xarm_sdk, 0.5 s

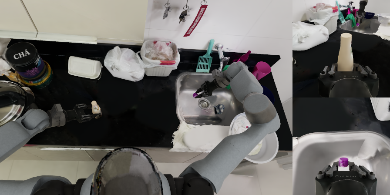R 525 -435 246, 2 43 -90, 99 -13 -4, 28. L 409 145 309, 37 -78 -50, -90 -43 0, 44. Camera -7 3 1296, 44 -11 -89, -6 -99 10
right.set_servo_cartesian([525.4, -434.7, 245.7, -177.7, -25.3, 81.5])
right.set_gripper_position(235)
left.set_servo_cartesian([408.8, 145.2, 308.8, -179.5, -60.2, -65.1])
left.set_gripper_position(364)

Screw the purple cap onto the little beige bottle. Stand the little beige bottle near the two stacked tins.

right.set_servo_cartesian([513.9, -389.4, 295.9, -176.4, -33.7, 83.6])
right.set_gripper_position(0)
left.set_servo_cartesian([417.0, 109.2, 299.2, -179.8, -59.9, -74.1])
left.set_gripper_position(0)
